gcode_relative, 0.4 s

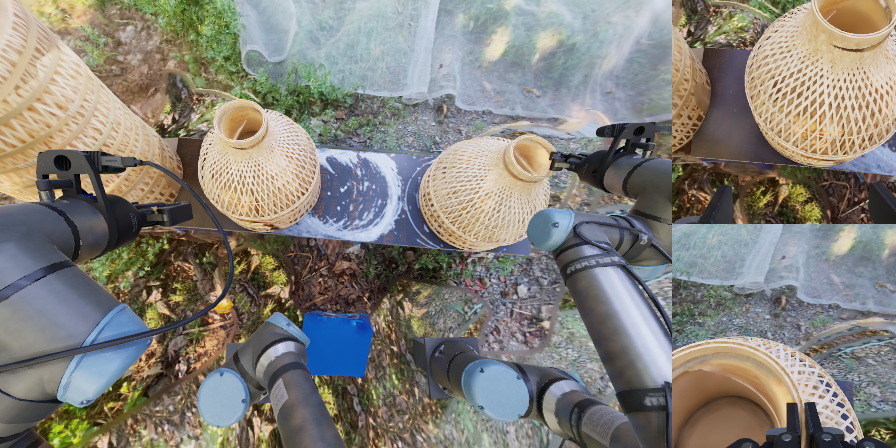R 532 -507 299, 65 -5 -76, 0 -100 6, 7. L 371 361 428, 48 2 -88, 1 -100 -2, 87. Camera 204 55 890, 27 -1 -96, -2 -100 1

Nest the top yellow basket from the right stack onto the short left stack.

T1 G91 G1 X0.0 Y-0.2 Z9.1 A0.0 B-0.2 C0.1 S0.0
